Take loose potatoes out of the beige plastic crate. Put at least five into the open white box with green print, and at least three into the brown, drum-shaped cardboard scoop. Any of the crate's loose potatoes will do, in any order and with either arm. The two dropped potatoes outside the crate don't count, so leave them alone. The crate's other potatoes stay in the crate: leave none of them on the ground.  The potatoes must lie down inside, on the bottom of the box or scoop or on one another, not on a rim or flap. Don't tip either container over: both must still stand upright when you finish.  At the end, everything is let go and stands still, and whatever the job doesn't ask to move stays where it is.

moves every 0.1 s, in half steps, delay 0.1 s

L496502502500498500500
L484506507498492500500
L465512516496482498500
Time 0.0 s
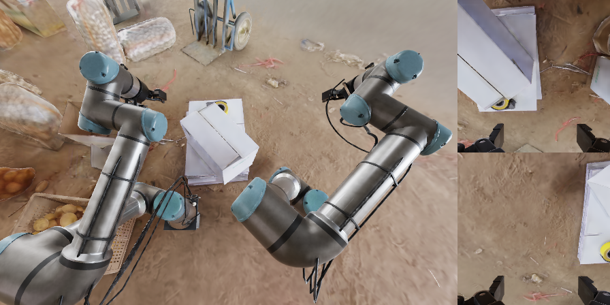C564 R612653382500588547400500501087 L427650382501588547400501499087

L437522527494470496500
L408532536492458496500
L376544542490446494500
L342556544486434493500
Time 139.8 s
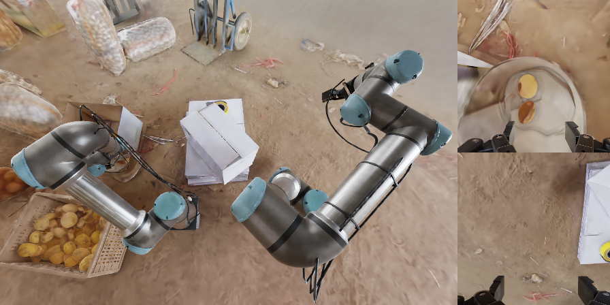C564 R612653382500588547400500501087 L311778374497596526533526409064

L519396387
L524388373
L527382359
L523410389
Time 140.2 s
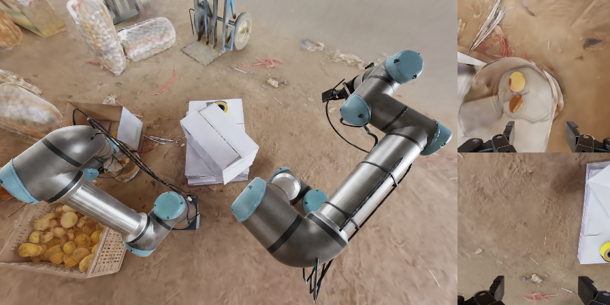C564 R612653382500588547400500501087 L313765361497596526533526409064

L526410383
L528408378
L528410378
L528412380
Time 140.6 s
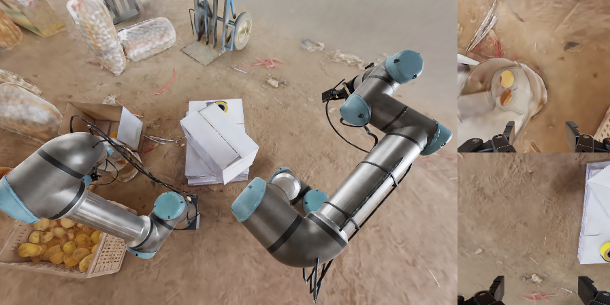C564 R612653382500588547400500501087 L316754346497596526533526409064

L524436411
L517458439
L510478465
L507490482
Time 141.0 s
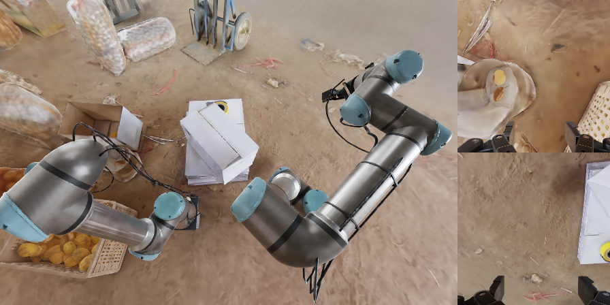C564 R612653382500588547400500501087 L318745334497596527533526409064

L506496492
L504498496
hold
hold
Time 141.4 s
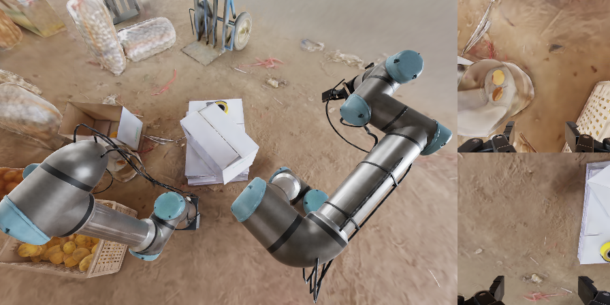C564 R612653382500588547400500501087 L319744333497596526533526409064

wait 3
L498502494500494500500
L497510476500482496500
L493518448500464490500
L492528416497442482500
L493540386497422474500
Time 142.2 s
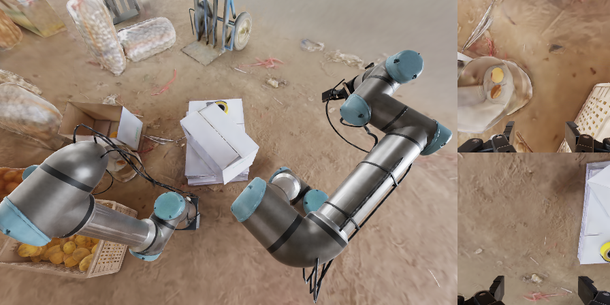C564 R612653382500588547400500501087 L318745329497596526542525413064

L497548364494404468500
L503554350494394466500
L508554343494388464500
L515554345494390466500
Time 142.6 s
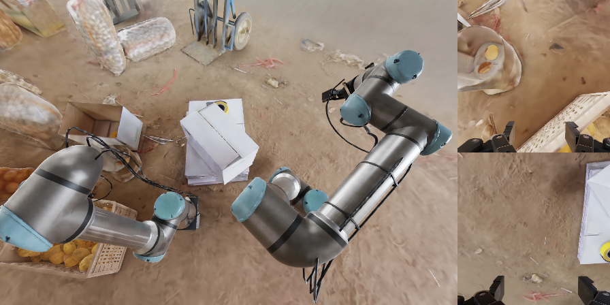C564 R612653382500588547400500501087 L318750315499597524572517432064

L517548357494398468500
L520542379497412472500
L518532409497432478500
L513522441497456486500
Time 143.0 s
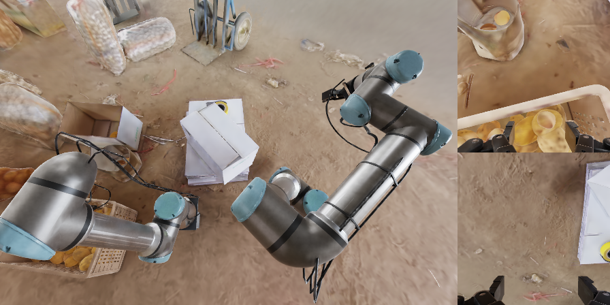C564 R612653382500588547400500501087 L320755298502597522595505468064

L508514466500474492500
L505508482500486496500
L502506492500494498500
L500504496
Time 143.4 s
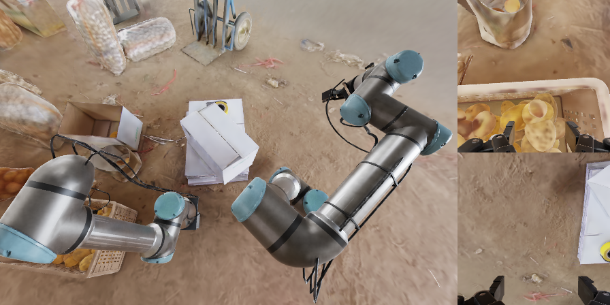C564 R612653382500588547400500501087 L321757292503597522599500483064

hold
hold
hold
hold
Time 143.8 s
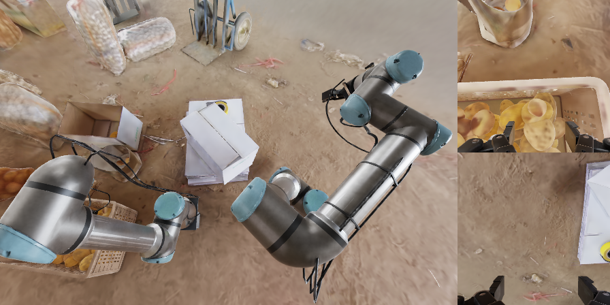C564 R612653382500588547400500501087 L321758292504597522599500483064

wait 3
L500510504
L500522506
L502534508
L504542510
L506544510
L507544512
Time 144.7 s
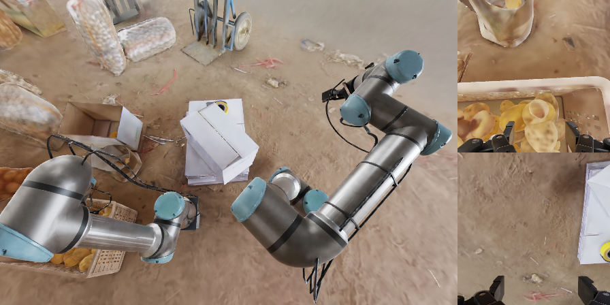C564 R612653382500588547400500501087 L321762293503597522599501483064

L507546512
L505548512
L505550512
L504546510
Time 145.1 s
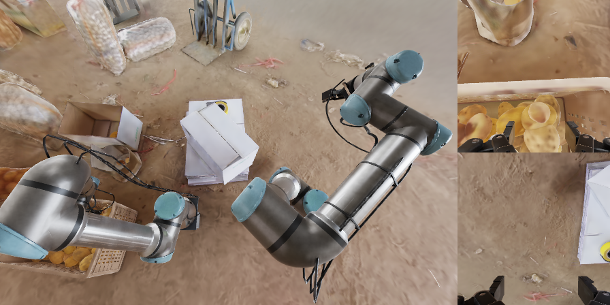C564 R612653382500588547400500501087 L321767294503597522599501483064

L506546510
L506546510
L507548512
L507548512
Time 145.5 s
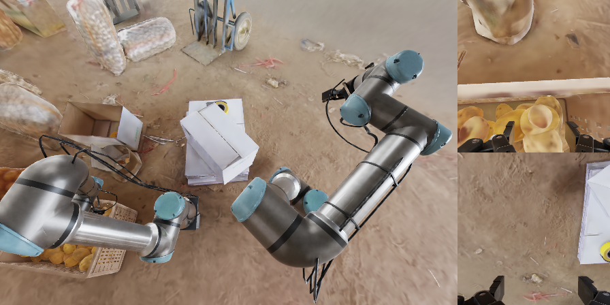C564 R612653382500588547400500501087 L321772295503597522599501483064

L507550512
L507550512
L507550512
L504546510
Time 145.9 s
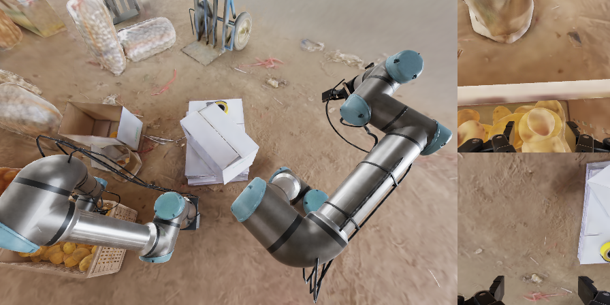C564 R612653382500588547400500501087 L321778297503597522599501483064

L504538510
L504530508
L504522506
L504516504
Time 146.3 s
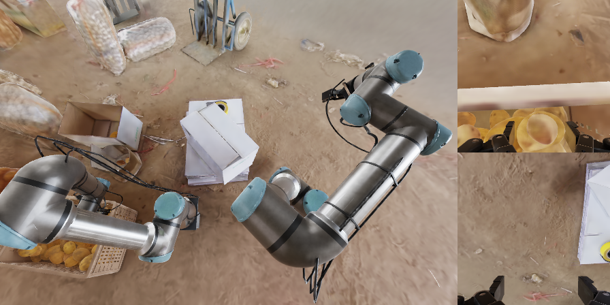C564 R612653382500588547400500501087 L321782298503597522599501483064

L504512502
L504508502
L504506500500500498460
L504504500500500498460
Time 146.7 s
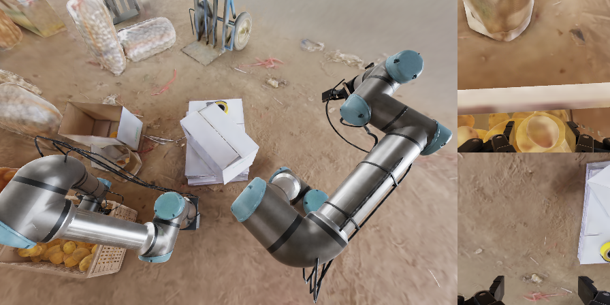C564 R612653382500588547400500501087 L321783298503597522599501483064

L504502500500500498460
hold
L502500500500500500460
L500500500500500500463
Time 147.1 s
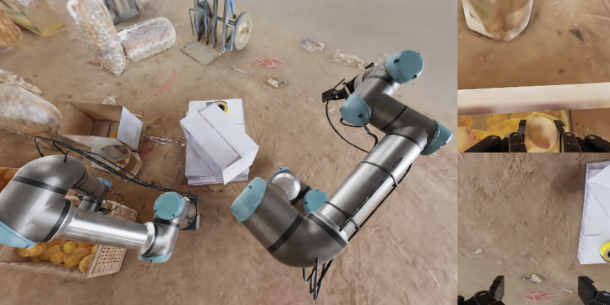C564 R612653382500588547400500501087 L322784298504597522599500483036

L500500500500500500464
L500500500500500500464
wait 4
L498474494
L497446488
L495406480
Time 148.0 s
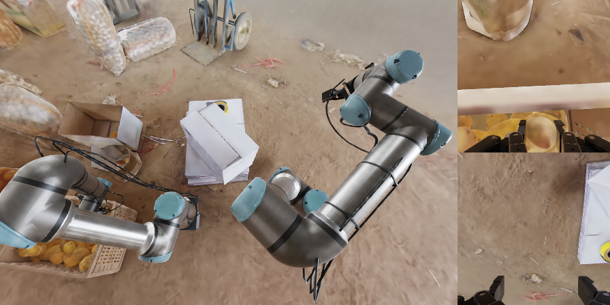C564 R612653382500588547400500501087 L322783298504597522599499483036

L491372472
L489350483
L490336496
L491348516
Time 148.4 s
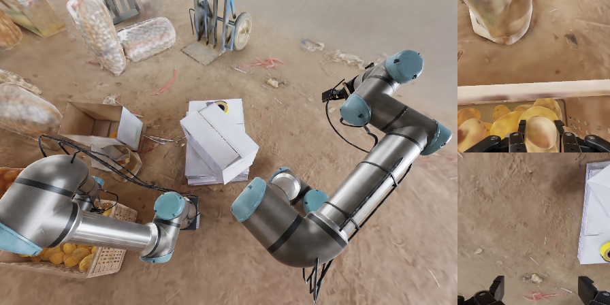C564 R612653382500588547400500501087 L321770296504597522599499483036

L494362534
L496402532
L497436526
L497464516
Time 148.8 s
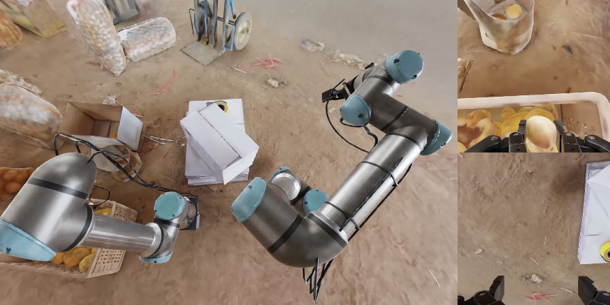C564 R612653382500588547400500501087 L321754298504597522599499483036

L498480508
L498488504
L498494502
hold
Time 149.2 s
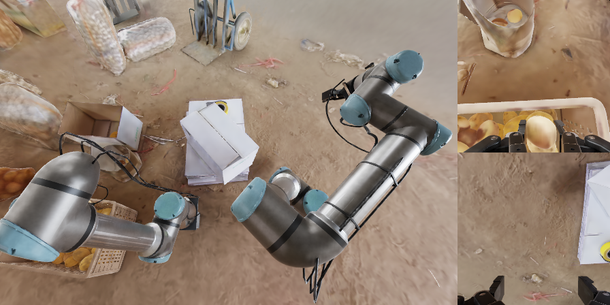C564 R612653382500588547400500501087 L321751300504597522599500483036

hold
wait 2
L498502502500502500490
L495502512500510502490
L491502526498522502490
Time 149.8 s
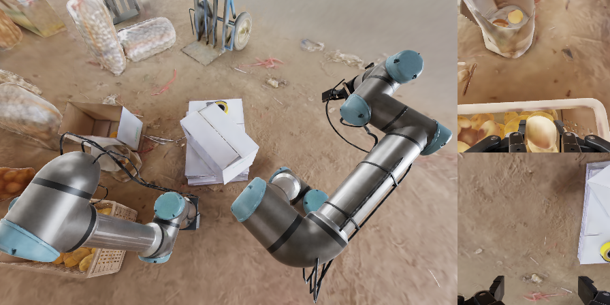C564 R612653382500588547400500501087 L320750300504597522599500483036

L486502547496538504490
L483502567494556506490
L480502587494572508490
L477502607492586508490
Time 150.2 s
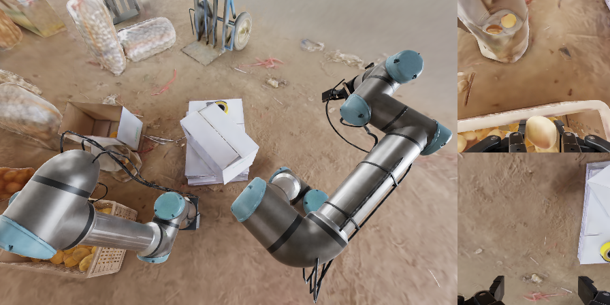C564 R612653382500588547400500501087 L319750305505598521595502469036

L478502623492598508490
L479502639492610510490
L483502653492618510490
L490500663492624508490
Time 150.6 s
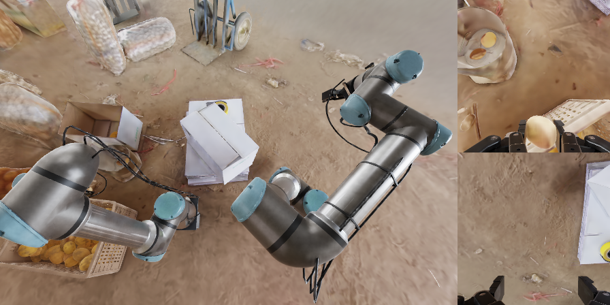C564 R612653382500588547400500501087 L315750322508599514572504431036

L496500672492628508490
L504498676492630506490
L513498678492630506490
L520498675492628504490
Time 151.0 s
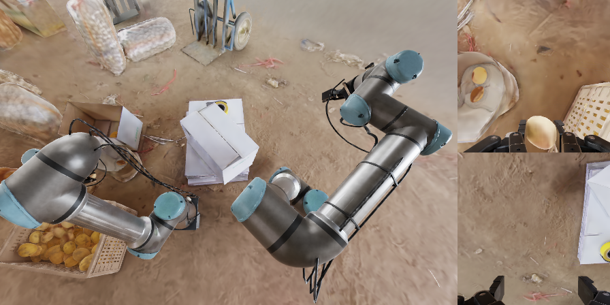C564 R612653382500588547400500501087 L315750342510599506526503403036

L526498669492624504490
L532498659494618502490
L535498646494608500490
L536500630494596500490
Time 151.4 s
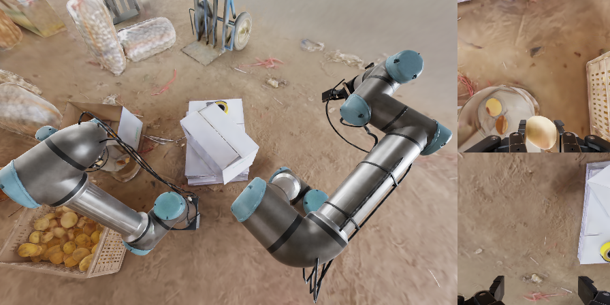C564 R612653382500588547400500501087 L317749363509600498475501403036

L535500612494582500490
L530500591496566500490
L523500565496548500490
L516502541498530500490
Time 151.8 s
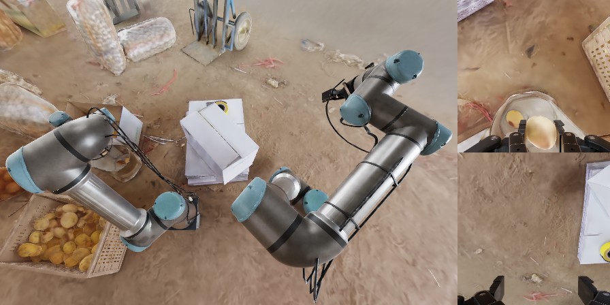C564 R612653382500588547400500501087 L321749376508600494445499416036

L509502524498518498490
L505502512498510498490
L502502504
hold
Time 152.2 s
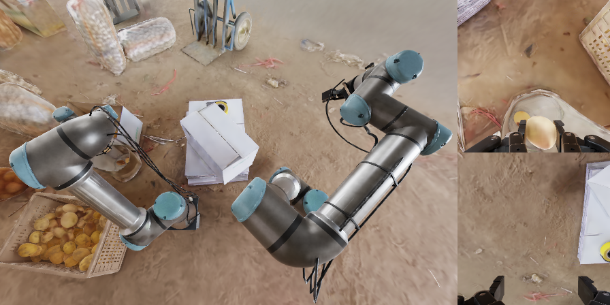C564 R612653382500588547400500501087 L322749379507599493439499421036

hold
hold
hold
hold
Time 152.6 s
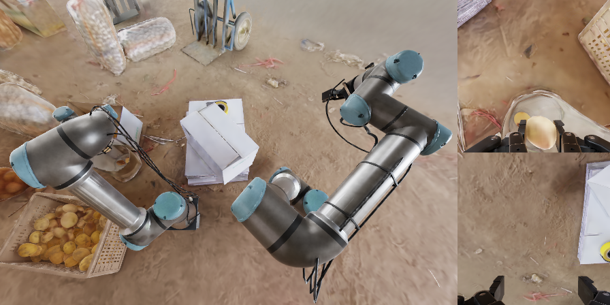C564 R612653382500588547400500501087 L322749379508599492438499421036

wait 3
L496520504
L485570513502498502490
L471644521
L461726526
L469698518
L471746511502496500490
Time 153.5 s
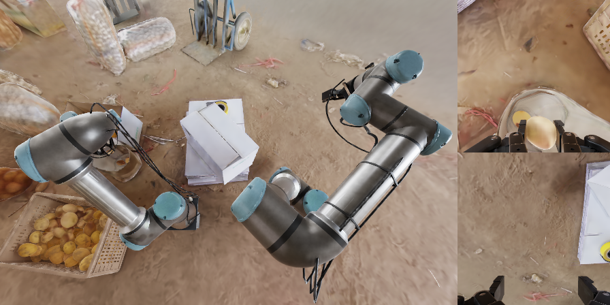C564 R612653382500588547400500501087 L319768381507599493439499421036

L480778497
L486728493
L497744482
L505726474502498502490
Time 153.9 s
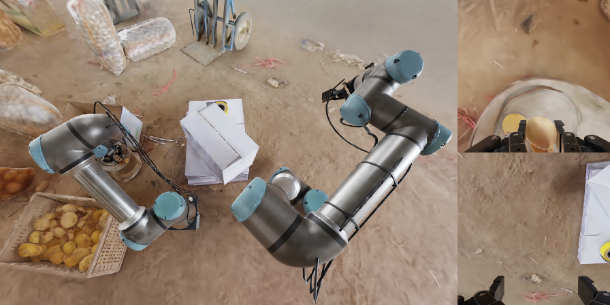C564 R612653382500588547400500501087 L317797381508599493440499420036

L509692472
L509638478
L505586484
L502546490
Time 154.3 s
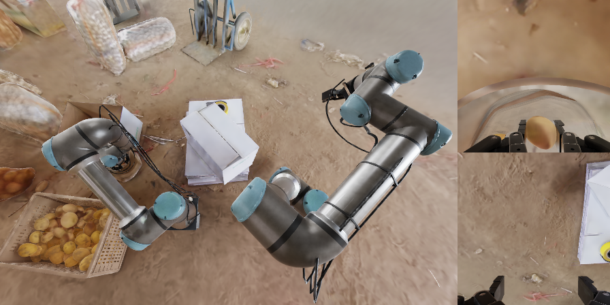C564 R612653382500588547400500501087 L318818379507600494440499420036

L500522494
L500510496
L498504498
hold
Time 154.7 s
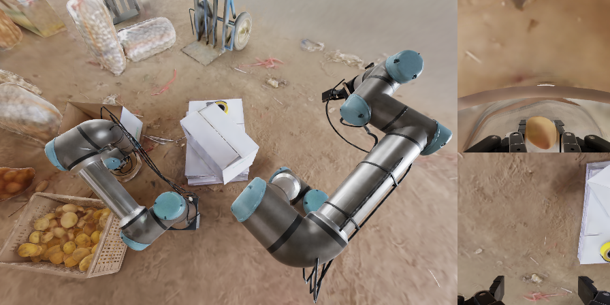C564 R612653382500588547400500501087 L318821378507600494440499420036

hold
hold
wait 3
L502498500500500500514
L502498500500500500514
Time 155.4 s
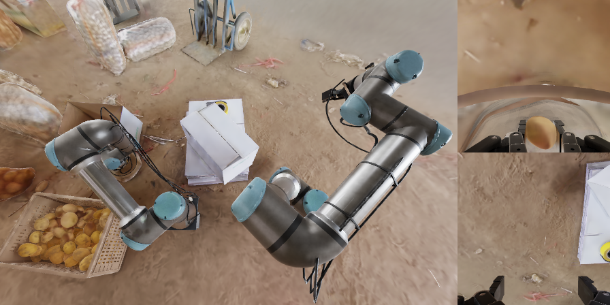C564 R612653382500588547400500501087 L318821378507600494440499420036

L502498500500500500514
L502498500500500500514
L502498500500500500514
hold
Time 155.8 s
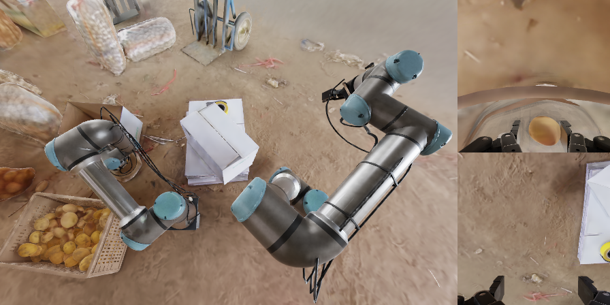C564 R612653382500588547400500501087 L318821378507600494440499420050

hold
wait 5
L498470502
L500440502
L500394502
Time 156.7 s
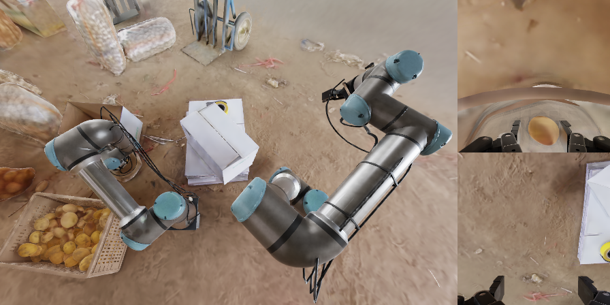C564 R612653382500588547400500501087 L318820378507600494440499420050

L502358502
L504332502
L504318502
L504358502
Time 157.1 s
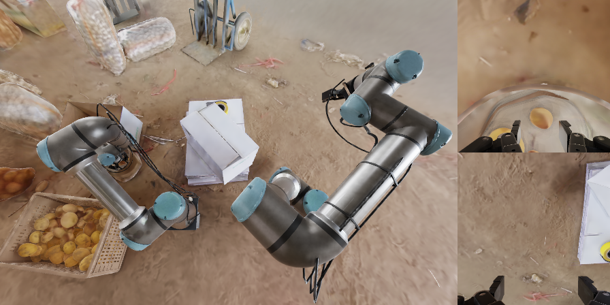C564 R612653382500588547400500501087 L318802379507600494440499420050

L504354502
L504350502
L504334502
L504320500
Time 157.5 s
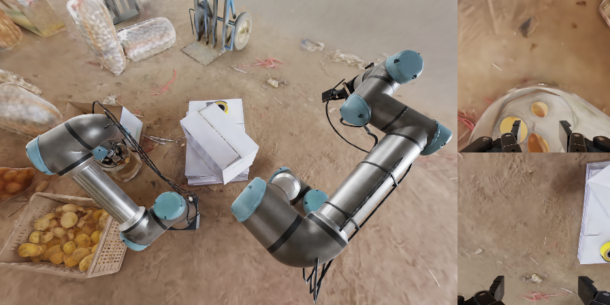C564 R612653382500588547400500501087 L318784379507600494440499420050

L504360500498500500537
L502354500500500500537
L500348502500500500537
L498332500500500500537
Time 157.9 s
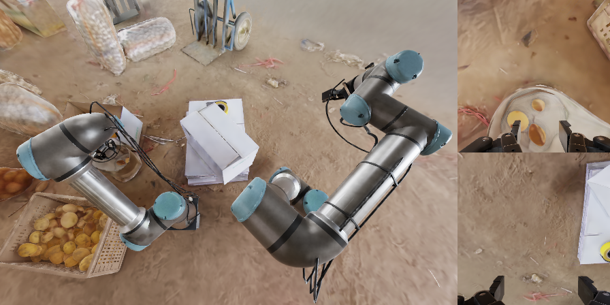C564 R612653382500588547400500501087 L318767379507600494440499420056

L498318500500500500525
L500358500500500500509
L500370500
L500382500
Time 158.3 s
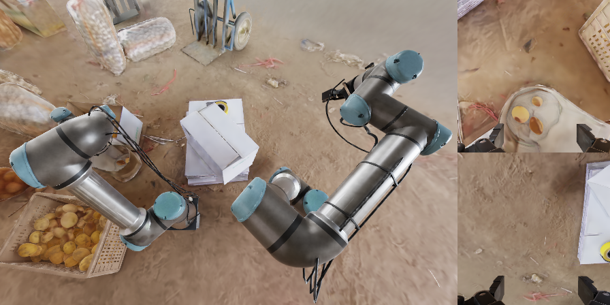C564 R612653382500588547400500501087 L318748379507600494440499420087

L500412500
L500438500
L500464500
L498480500
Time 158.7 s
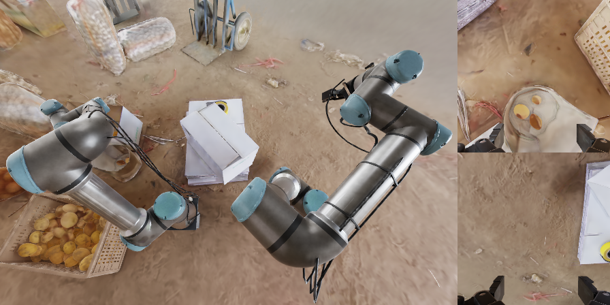C564 R612653382500588547400500501087 L318737379507600494440499420087

L498492500
hold
L500504500
L500506500
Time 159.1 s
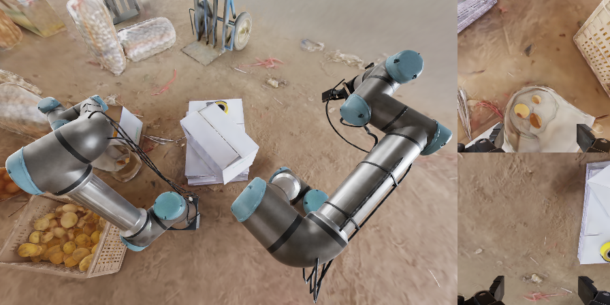C564 R612653382500588547400500501087 L318734379507600494440499420087

L500506500
L500506500
L500506500
L502506498
L502506498
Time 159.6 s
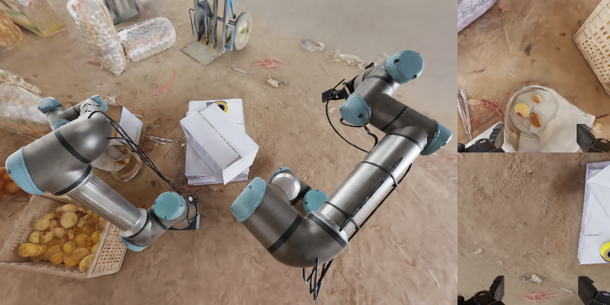C564 R612653382500588547400500501087 L318734379506600494440499420087

hold
hold
hold
hold
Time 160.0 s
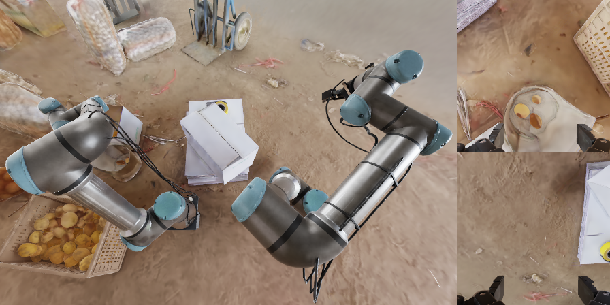C564 R612653382500588547400500501087 L318735379507600494440499420087

hold
hold
hold
hold
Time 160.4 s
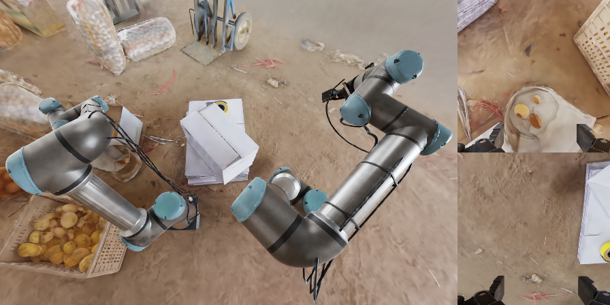C564 R612653382500588547400500501087 L318735379507600494440499420087

hold
hold
hold
hold
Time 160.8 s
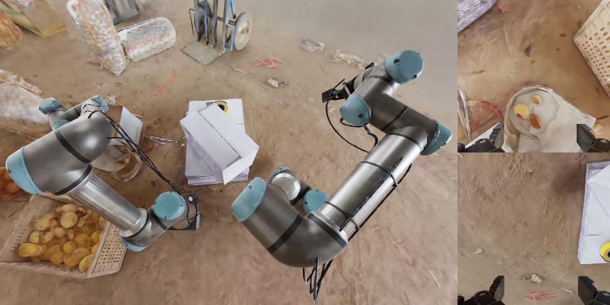C564 R612653382500588547400500501087 L318735379507600494440499420087

hold
hold
hold
hold
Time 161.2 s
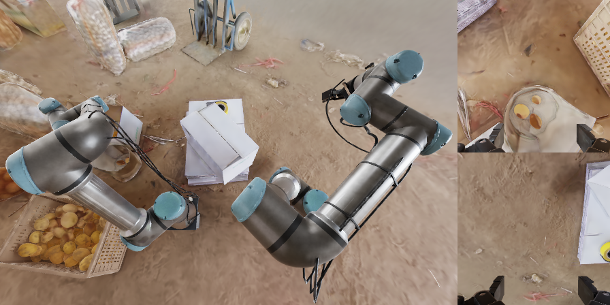C564 R612653382500588547400500501087 L318735379507600494440499420087

done
